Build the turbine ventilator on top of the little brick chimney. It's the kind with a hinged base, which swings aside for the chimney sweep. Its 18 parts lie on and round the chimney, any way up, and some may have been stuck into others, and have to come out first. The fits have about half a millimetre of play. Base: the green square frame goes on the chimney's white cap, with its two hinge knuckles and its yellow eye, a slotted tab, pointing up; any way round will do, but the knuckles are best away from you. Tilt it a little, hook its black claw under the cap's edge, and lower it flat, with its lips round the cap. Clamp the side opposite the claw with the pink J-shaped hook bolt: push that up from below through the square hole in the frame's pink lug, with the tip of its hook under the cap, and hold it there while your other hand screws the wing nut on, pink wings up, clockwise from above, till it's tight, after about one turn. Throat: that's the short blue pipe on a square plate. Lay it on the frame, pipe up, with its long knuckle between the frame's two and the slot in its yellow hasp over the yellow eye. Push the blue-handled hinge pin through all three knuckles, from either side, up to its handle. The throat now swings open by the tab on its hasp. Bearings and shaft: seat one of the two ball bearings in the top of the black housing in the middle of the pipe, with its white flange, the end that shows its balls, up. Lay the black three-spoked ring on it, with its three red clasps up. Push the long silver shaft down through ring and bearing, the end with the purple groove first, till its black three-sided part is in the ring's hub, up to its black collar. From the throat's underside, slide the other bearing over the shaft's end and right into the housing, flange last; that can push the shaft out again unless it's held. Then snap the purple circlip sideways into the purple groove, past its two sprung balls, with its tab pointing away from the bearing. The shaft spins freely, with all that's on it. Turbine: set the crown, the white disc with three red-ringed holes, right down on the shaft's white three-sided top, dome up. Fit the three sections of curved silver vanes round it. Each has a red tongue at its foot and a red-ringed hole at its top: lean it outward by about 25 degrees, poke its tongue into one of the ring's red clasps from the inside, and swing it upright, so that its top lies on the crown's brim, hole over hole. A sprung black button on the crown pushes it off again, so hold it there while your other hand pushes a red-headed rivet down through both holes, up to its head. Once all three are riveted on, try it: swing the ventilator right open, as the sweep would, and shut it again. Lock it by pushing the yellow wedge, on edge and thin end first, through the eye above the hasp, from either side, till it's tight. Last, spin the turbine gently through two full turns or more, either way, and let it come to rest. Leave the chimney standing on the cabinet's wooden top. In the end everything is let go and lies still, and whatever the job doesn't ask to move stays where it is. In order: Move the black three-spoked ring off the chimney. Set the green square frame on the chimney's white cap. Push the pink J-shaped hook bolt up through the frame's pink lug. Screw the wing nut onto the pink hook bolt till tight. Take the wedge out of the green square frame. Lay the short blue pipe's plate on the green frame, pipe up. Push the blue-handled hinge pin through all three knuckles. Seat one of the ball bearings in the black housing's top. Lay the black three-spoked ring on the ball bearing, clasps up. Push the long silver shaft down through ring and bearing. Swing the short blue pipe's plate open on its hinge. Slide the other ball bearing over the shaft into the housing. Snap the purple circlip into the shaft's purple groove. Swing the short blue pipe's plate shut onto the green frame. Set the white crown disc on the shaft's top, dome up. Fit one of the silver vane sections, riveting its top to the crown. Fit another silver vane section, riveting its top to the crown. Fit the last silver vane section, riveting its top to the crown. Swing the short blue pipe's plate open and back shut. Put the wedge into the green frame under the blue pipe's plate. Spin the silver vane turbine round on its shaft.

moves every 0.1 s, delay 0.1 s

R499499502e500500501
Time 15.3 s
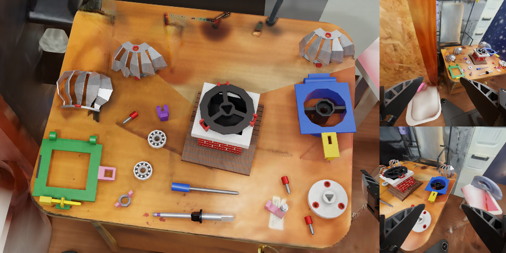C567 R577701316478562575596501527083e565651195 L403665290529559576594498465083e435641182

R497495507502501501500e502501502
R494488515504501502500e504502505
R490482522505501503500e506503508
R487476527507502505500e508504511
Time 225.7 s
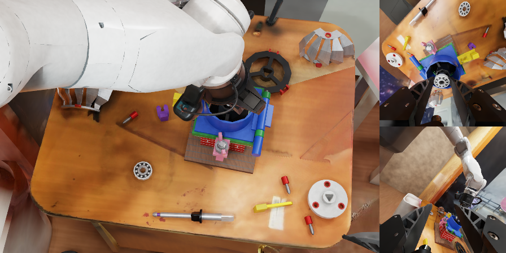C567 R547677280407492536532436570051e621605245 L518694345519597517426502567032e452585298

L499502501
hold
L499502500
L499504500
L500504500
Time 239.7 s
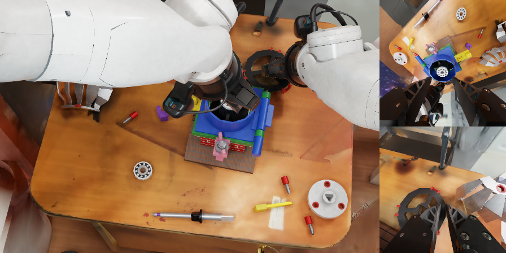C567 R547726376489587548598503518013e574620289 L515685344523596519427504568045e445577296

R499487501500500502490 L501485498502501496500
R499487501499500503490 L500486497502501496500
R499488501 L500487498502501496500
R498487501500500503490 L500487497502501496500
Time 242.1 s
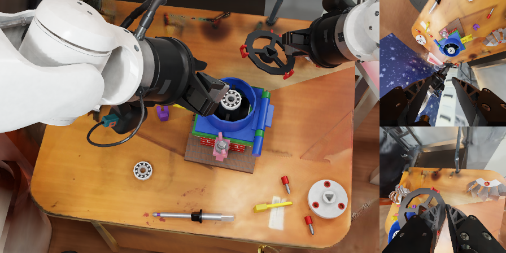C567 R542699367458584535591540513013e596606283 L509654334558574534435517574045e412566279

R495488494498501506490 L495494492503501495500
R495489492498501507490 L495496491503501495500
R494488492498500507490 L494497491503501494500
R494489491497500507490 L495496490503501494500
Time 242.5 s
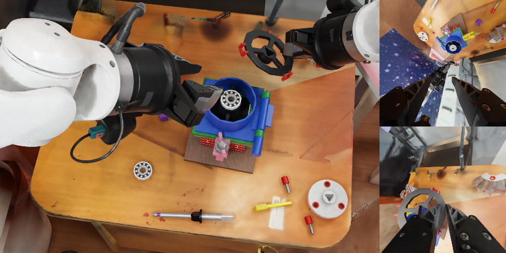C567 R540694363450580531586550511013e599605281 L507651331566566537438519576045e405568274

R493489491498500507490e508503492 L494497490502501494500
R495490494499500505490e507503493 L496498491502501495500
R495493492498500506490 L495500492502501496500
R494493490497500507490 L495501491502501495500
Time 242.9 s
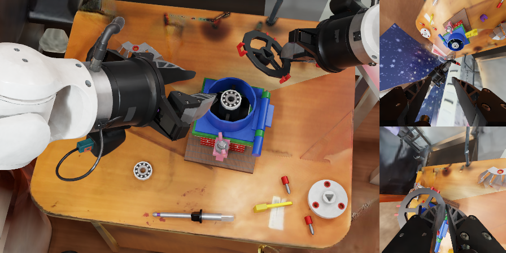C567 R537690360443577529581557509013e602605278 L504650328571559539440520578045e400571269

R494493488497501506490 L494503491502501494500
R493492489497500507490 L494503490502501494500
R493492489498500507490 L494503490503501494500
R496495492498501505490 L496503491502501495500
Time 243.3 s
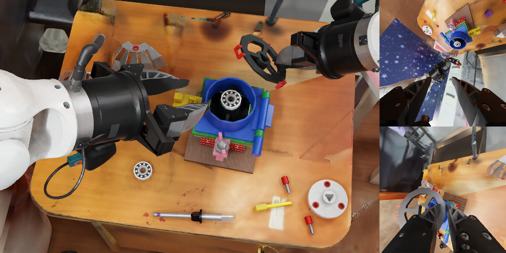C567 R535687355436572526576565506013e604605276 L502650324576550541443522579045e396575265

R494495491498500505490 L496505492501501495500
R493494489498500507490 L496506492502501495500
R493495488497500507490 L494509492502501495500
R494495488497500507490 L495508492503501494500
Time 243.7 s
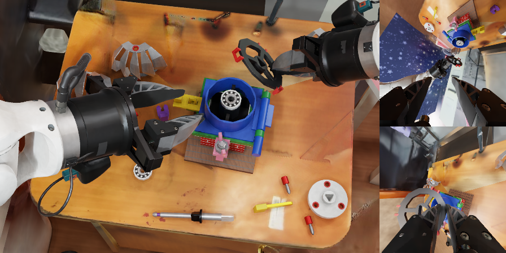C567 R532686351431568524571571504013e606605274 L501651322580544541446523581045e393578262

R493494488497501507490 L494508493503501494500
R495496490498501505490 L495507494501501496500
R494496490498500505490 L495509495502500496500
R493495490498500507490 L496511494503501494500
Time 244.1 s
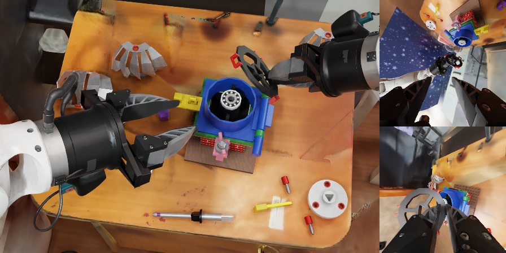C567 R530684347425563522565576501013e608606272 L499653319584535542449524582045e392582261

R492496488497500507490 L495515493502501494500
R492497487497500507490 L495514495502501495500
R492496488497500507490 L496514494502501495500
R495498491498501505490 L497511495502501496500
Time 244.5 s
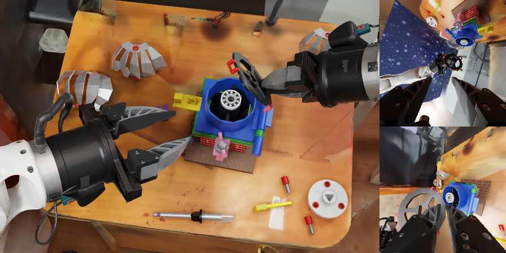C567 R526682341419555519556583497013e609607270 L497658317587524543452525584045e392587263

R495497491498501505490 L498512496502501496500
R494497490498500506490 L498514497503501495500
R493498489497500507490 L498517496503501495500
R493498489497500506490 L498516496503501495500
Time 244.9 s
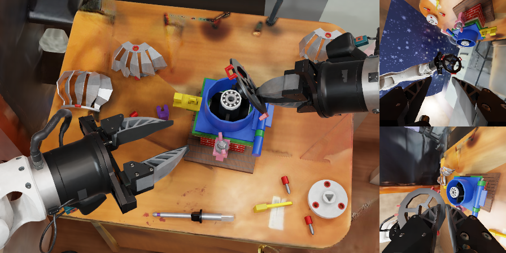C567 R524681337415549517549587494013e610608268 L496662316589515543455525586045e394592266

R493498489497500506490 L498515496502501495500
R493498490498501506490 L498515497502501495500
R493499489497501507490 L499509499
R492498488497500508490 L499504500e495509491
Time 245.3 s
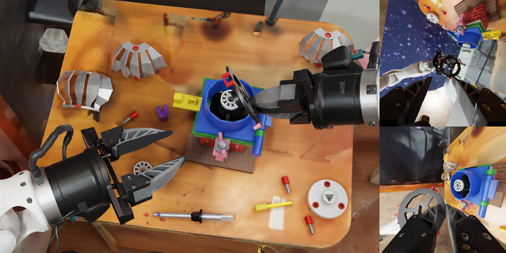C567 R521680333411543516542590491013e610609267 L496667314590508542457525587045e397598268

R492499488497500507490 Le493508488
R492500489497500507490
R492499489497500507490
R492500488496501507490
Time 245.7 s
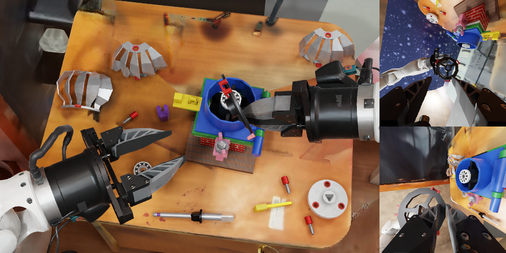C567 R518680329407533515532594487013e610611266 L496667315590508542457525587045e395600266

R491500488496501508490
R490500488496500508490 Le496506492
R491501489496500508490 Le495507490
R495501492497501506490
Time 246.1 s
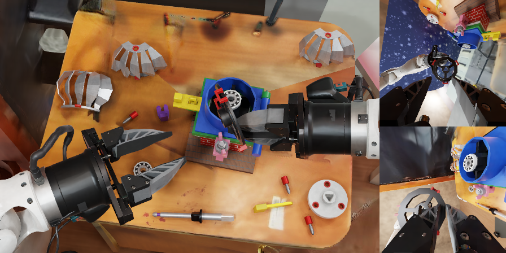C567 R514679324404523513521596482013e609614266 L496667315591508542458525587045e395601264

R494502492497501506490
R492500493497500508490
R492501492497500508490
R494502493497501506490
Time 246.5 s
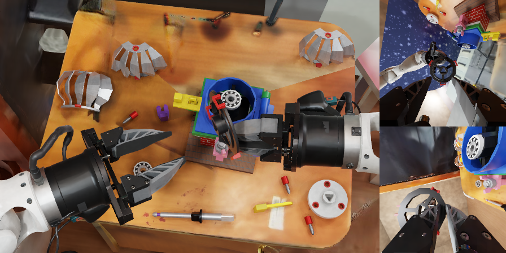C567 R510678320402512513509597477013e607618266 L496667315590508542458525587045e394602263

R494502494497501506490 Le497504494
R494500496497500506490 Le497505493
R495501496497500506490
R495501497498501505490
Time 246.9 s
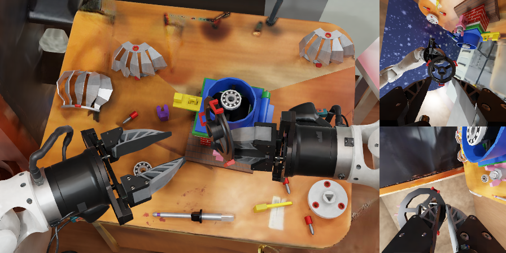C567 R508678318401503513500596473013e605621266 L496667315590508542458525587045e393603262

R495502496498500505490
R496500498498500505490
R497501499498501504490
R497500499499501504490
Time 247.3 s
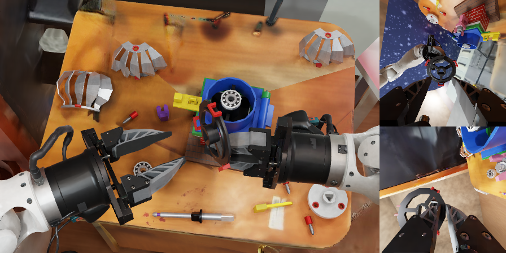C567 R506679316401497513494595470013e603624266 L496667315590508542458525587045e393603261

R497500499
R498500500499500502490 Le498504495
R498499500498500504490 Le498504494
R497500500498501504490
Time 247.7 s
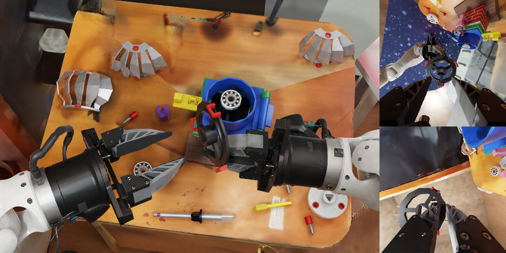C567 R504678316401493513489594468013e601626267 L495667315590508542457525587045e393604261

R497501500498501503490
R497499501499501504490
R497499500499500504490
R497501499498500504490e493502506
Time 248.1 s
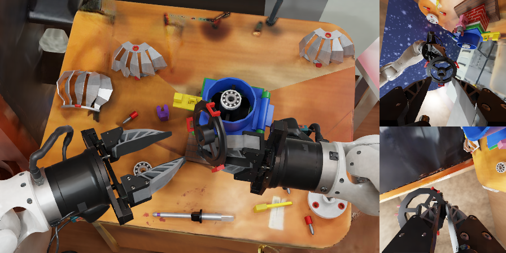C567 R503678315402488513484593466013e599628267 L496667315590508542458525587045e393604260

R497500500498501504490e493501506
R497501500499500503490
R498500501
hold
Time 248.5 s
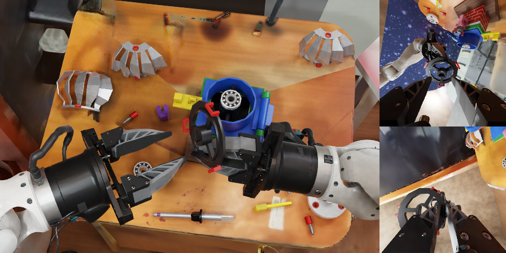C567 R501678315402483514479591464013e597629269 L496667315590508542458525587045e393604260

hold
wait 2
L504500501
L507501503
L509501504
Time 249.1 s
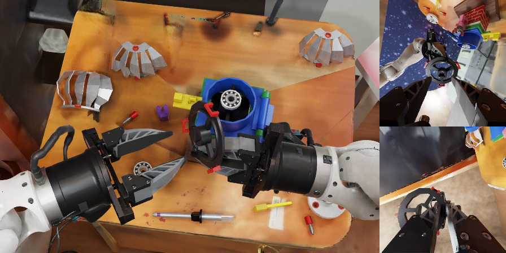C567 R501678315402483514479591464013e597629269 L497667315591508542458525587045e393605261

L507501504
L506501503
L505501503
L505501503
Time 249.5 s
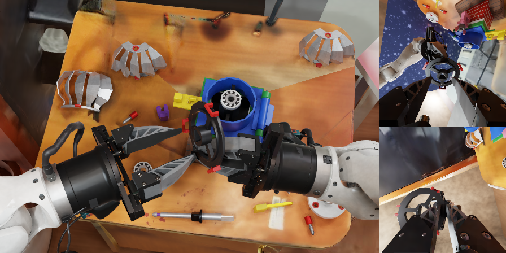C567 R501678315402483514479591464013e597629269 L499668316591508542458525587045e395606263

L505501503
L505501503
L504500503
L503500503
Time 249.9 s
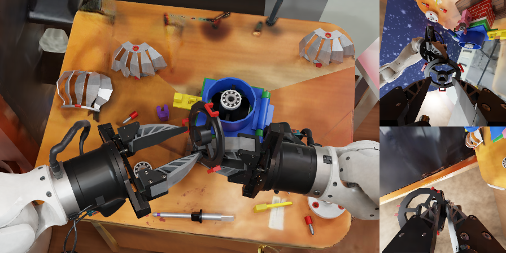C567 R501678315402483514479591464013e597629269 L501668317591508541458525587045e396606264

L503500502
L503501502501500501500e500504498
L503501502e500505498
L502500503
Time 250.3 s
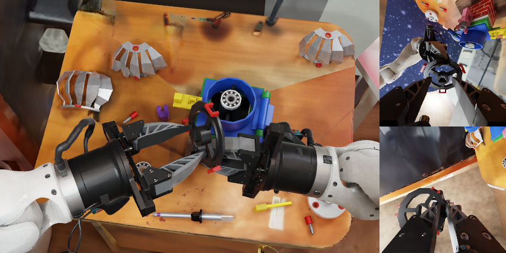C567 R501678315402483514479591464013e597629269 L503668317591508541458524588045e396607265

L503500502
L504501502
L504501502
L503500502
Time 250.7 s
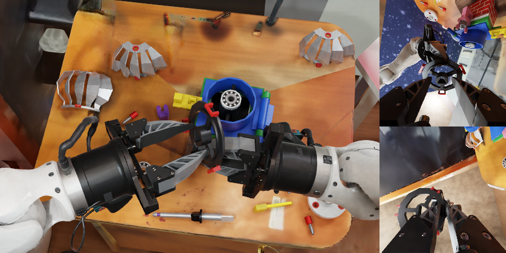C567 R501678315402483514479591464013e597629269 L504668318591509541458524587045e397608265

L503500501
L503500502
L502500501
hold
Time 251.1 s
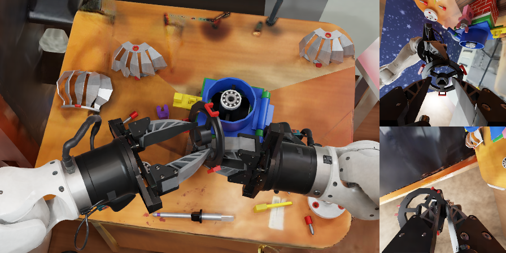C567 R501678315402483514479591464013e597629269 L505668318591509541458524588045e397608266

L500500501500500500460
L500500501500500500460
L500500501500500500469
L501500500500500499474
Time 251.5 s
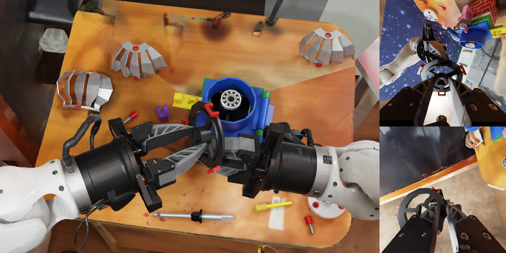C567 R501678315402483514479591464013e597629269 L504668319591509541458524588027e397608266

L501500500500500499474
L501500500500500500474
hold
hold
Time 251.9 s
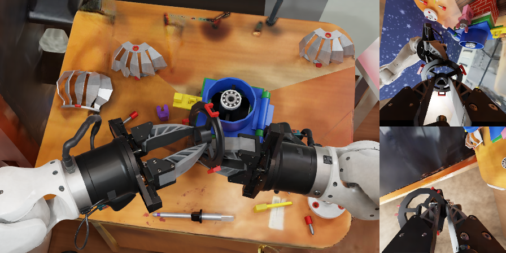C567 R501678315402483514479591464013e596629269 L505669319591508541458524588027e397608266

hold
hold
R500499500500500501519
R500499500500500501519
R499500500500500500514
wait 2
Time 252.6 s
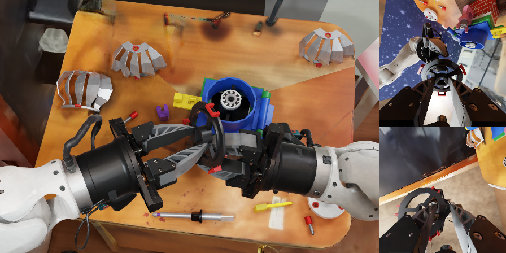C567 R501678315403482514479591464030e597629269 L505669319591508541458524588027e397608266

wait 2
R506501500
R512502499
R510503499
R510504498
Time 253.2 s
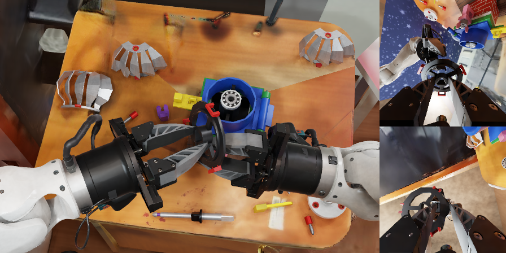C567 R504678315403482514478591465030e597629268 L505669319591508541458524588027e397608266

R513504497
R516505498
R515505498
R513504498
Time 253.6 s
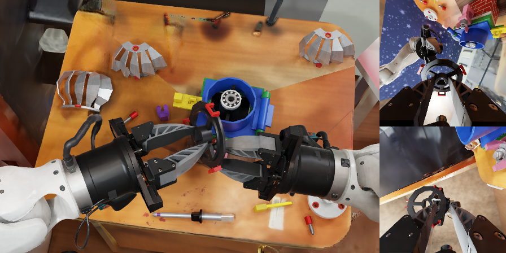C567 R509679314403482514478591465030e599628267 L505669319591508541458524588027e397607266

R508504499e500496504 L501495502499501504490
R503503499e499495506 L502490503498502509490
L501485505498502511490
L501488503498502507490
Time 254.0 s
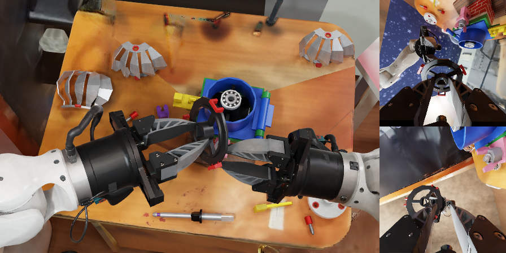C567 R511680314403483514479591464030e599627268 L505666320590518539458522588027e396604265

L503489505498502507490
L503491507498502511490
L504487509499502511490
L505489510498503511490
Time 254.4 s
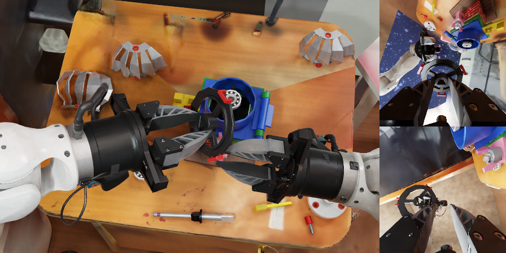C567 R511680314403483514479591464030e599627268 L506662322587534535458518589027e395597266

L506491512498503512490
Re499496505 L507492513498503511490
Re498496506 L506495513498503511490
L505498514498502511490
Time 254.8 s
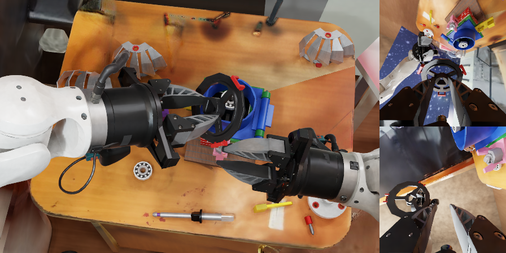C567 R511680314403482514478591464030e598627269 L509661326582548530459514590027e397592269

L506498514498502511490
L504499510499502507490
L504500511499501506490
L504506511498501509490
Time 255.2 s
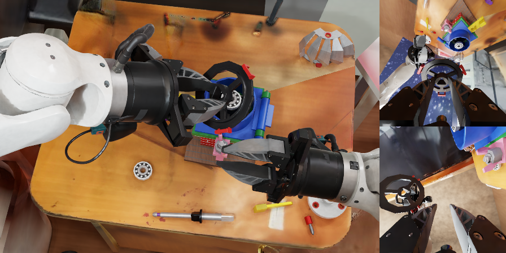C567 R511680314403483514479591464030e598626270 L511661330575561525460511591027e403588276

L506503514499502510490
L503503512498502508490
L504504511498502507490
L504507512498501508490
